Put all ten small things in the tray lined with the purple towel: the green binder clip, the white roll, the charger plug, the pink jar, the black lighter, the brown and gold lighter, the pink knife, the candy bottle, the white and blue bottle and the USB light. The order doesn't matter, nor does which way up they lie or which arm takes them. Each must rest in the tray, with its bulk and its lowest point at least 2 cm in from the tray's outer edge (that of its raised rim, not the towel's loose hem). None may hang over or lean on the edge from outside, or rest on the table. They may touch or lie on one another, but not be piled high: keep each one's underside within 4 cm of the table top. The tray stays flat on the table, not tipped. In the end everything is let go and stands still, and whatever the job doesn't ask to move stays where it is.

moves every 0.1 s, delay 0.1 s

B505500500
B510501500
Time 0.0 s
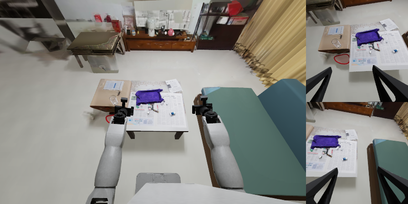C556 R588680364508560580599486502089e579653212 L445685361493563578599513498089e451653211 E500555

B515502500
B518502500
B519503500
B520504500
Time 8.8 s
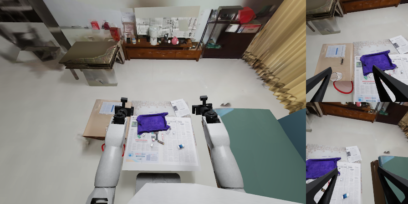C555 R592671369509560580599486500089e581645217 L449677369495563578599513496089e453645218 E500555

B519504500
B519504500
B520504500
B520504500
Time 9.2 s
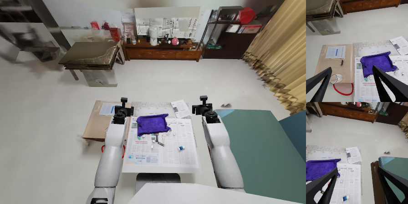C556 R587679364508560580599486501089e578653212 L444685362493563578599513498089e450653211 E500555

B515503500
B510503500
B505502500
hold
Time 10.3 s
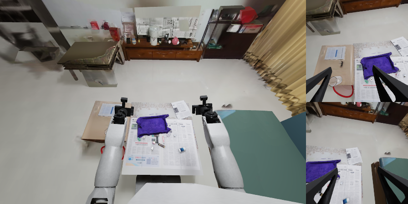C556 R591680364508560580599486501089e581654212 L447686363494563578599513497089e453654212 E500555

R500522500e500522500 L500522500e500522500
R500522500e500522500 L500522500e500522500
R500522500e500522500 L500522500e500522500
R500522500e500522500 L500522500e500522500
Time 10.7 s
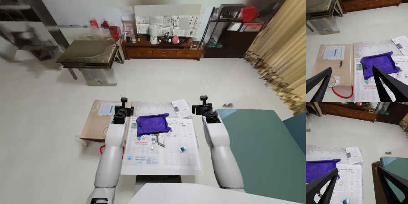C556 R588680365508560580599486501089e579654213 L445686364494563578599513497089e451654213 E500555

R500522500e500522500 L500522500e500522500
R500522500e500522500 L500522500e500522500
R500522500e500522500 L500522500e500522500
R500522500e500522500 L500522500e500522500
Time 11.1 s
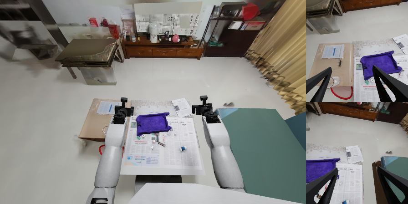C555 R588677367507560580599486502089e580650214 L445682364493563578599513498089e452651213 E500555

R500522500e500522500 L500522500e500522500
R500522500e500522500 L500522500e500522500
R500523500e500522500 L500522500e500522500
R500523500e500522500 L500522500e500522500
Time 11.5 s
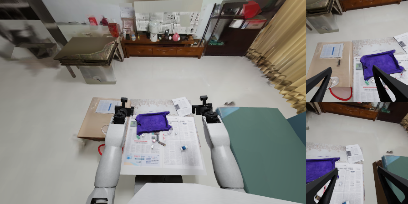C556 R592680363508560580599486501089e583654211 L449686361494563578599513497089e455654211 E500555

R500523500e500522500 L500522500e500522500
R500522500e500522500 L500523500e500522500
R500522500e500522500 L500523500e500522500
R500522500e500522500 L500523500e500522500
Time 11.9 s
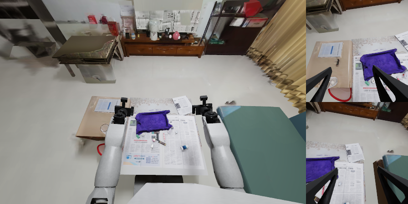C556 R593683366509560580599486500089e583657214 L450689366494563578599513496089e455657215 E500555

R500522500e500523500 L500522500e500523500
R500522500e500523500 L500522500e500523500
R500522500e500522500 L500522500e500522500
R500522500e500522500 L500523500e500522500
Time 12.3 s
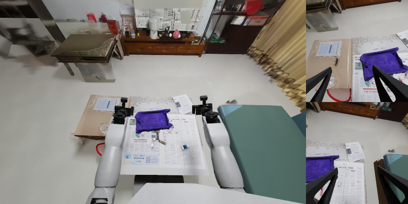C555 R597683368509560580599486500089e586656216 L454688369495563578599513496089e458656218 E500555

R500522500e500522500 L500522500e500522500
R500522500e500522500 L500522500e500522500
R500521500e500522500 L500522500e500522500
R500522500e500522500 L500522500e500522500
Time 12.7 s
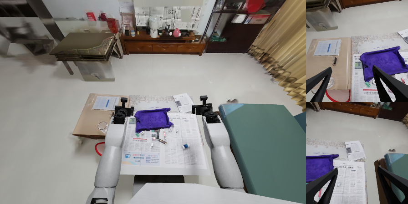C556 R591680364508560580599486500089e581654212 L448686363494563578599513496089e453654212 E500555

R500522500e500522500 L500522500e500522500
R500522500e500522500 L500522500e500522500
R500522500e500522500 L500522500e500522500
R500522500e500522500 L500522500e500522500
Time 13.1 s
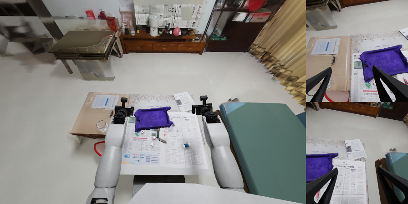C556 R585680365508560580599486500089e575653213 L442685364494563578599513497089e447653213 E500555

R500522500e500522500 L500522500e500522500
R500522500e500522500 L500522500e500522500
R500522500e500522500 L500522500e500522500
R500522500e500522500 L500522500e500522500
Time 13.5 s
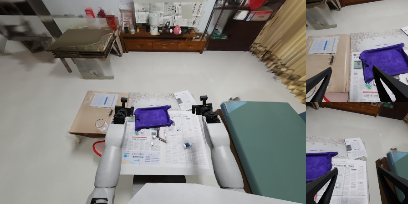C555 R593678369508560580599486501089e584652217 L449684367494563578599513497089e456652217 E500555

R500522500e500523500 L500522500e500523500
R500522500e500523500 L500522500e500523500
R500523500e500522500 L500522500e500522500
R501522500e500522500 L500522500e500522500
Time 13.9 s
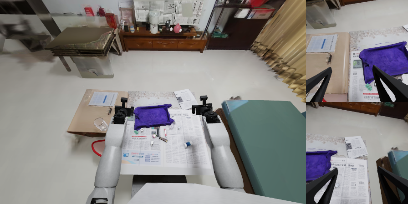C556 R588677364508560580599486501089e578651212 L445683363494563578599513497089e450651213 E500555

R500522500e500522500 L500522500e500522500
R500522500e500522500 L500522500e500522500
R500522500e500522500 L500522500e500522500
R500522500e500522500 L500522500e500522500
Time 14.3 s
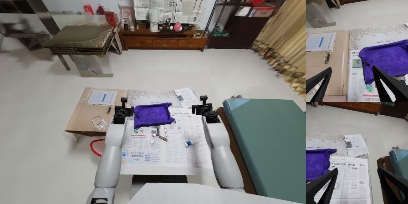C556 R592681363509560580599486500089e582654211 L449686363495563578599513496089e454654212 E500555

R500522500e500522500 L500522500e500522500
R500522500e500522500 L500522500e500522500
R501522500e500522500 L500522500e500522500
R500522500e500522500 L500522500e500522500
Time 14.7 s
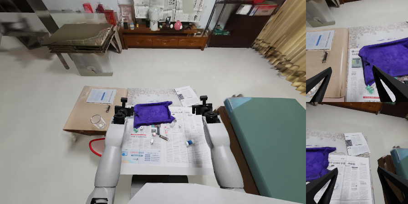C556 R591679364508560580599486501089e582653212 L448685362494563578599513497089e454653212 E500555

R500522500e500522500 L500522500e500522500
R500522500e500522500 L500523500e500522500
R500522500e500522500 L500522500e500522500
R500522500e500522500 L500522500e500522500
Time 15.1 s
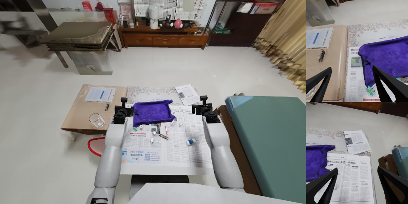C555 R589678365508560580599486501089e579652213 L445684364494563578599513497089e451652213 E500555

R500522500e500522500 L500522500e500523500
R500523499e500523500 L500522500e500523500
R500517500e500516500 L500517500e500516500
R500510500e500510500 L501511500e500510500
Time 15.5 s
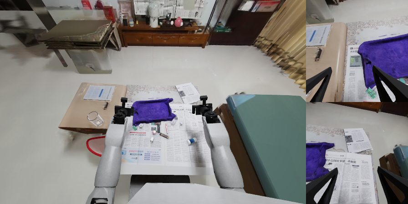C556 R589678364509560580599486500089e578651212 L445684363494563578599513496089e450651213 E500555

R500505500e500506500 L500505500e500506500
R500504500e500505500 L500504500e500505500
R500504500e500506500 L500504500e500506500
R500504500e501507500 L500504500e500507500
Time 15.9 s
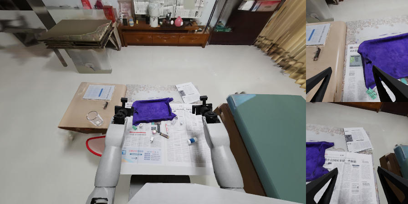C555 R590678366509560580599486500089e579651214 L447684366495563578599513496089e451651216 E500555

R500505500e501506500 L500505500e500506500
R500504500e500505500 L500504500e500505500
R500504500e500505500 L500504500e500505500
R500504500e500506500 L500504500e500506500
